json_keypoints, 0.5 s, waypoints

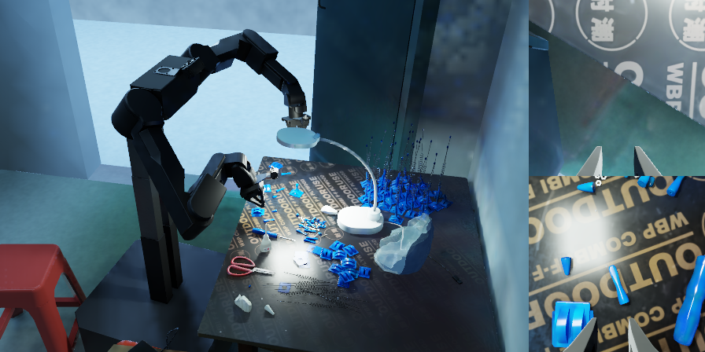R 355 -69 78, 42 15 -89, 33 -94 0, 19. L 339 385 72, 17 -21 -96, -76 -65 0, 20. Camera 880 -1461 1204, -29 77 -56, 94 35 0
{"right": {"points": [304.3, -86.7, 185.6, 348.3, -50.4, 78.2, 361.4, -87.6, 78.3]}, "left": {"points": [317.8, 410.0, 188.0, 323.4, 372.5, 72.4, 353.8, 398.2, 72.4]}}

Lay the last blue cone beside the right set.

{"right": {"points": [295.7, -98.3, 189.8, 338.4, -61.4, 82.0, 352.3, -99.1, 82.1]}, "left": {"points": [317.8, 409.8, 187.9, 323.1, 372.1, 72.4, 354.1, 398.2, 72.3]}}
